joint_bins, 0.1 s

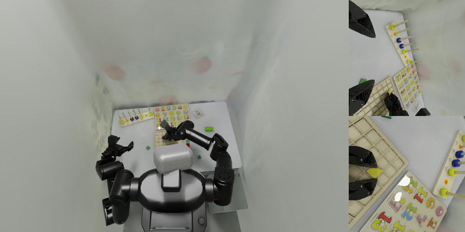R joints -55 -15 73 -78 -66 54 -17, 486 75 21, 33 37 -87, 75 -66 0, 23. L joints 21 11 28 -153 -13 73 -55, 375 328 217, 76 -24 -60, -30 -95 1, 92. Camera -120 -21 1444, 49 1 -87, 0 -100 -1

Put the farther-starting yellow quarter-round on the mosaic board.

128 128 128 128 128 128 128 101 128 128 128 128 128 128 128 255
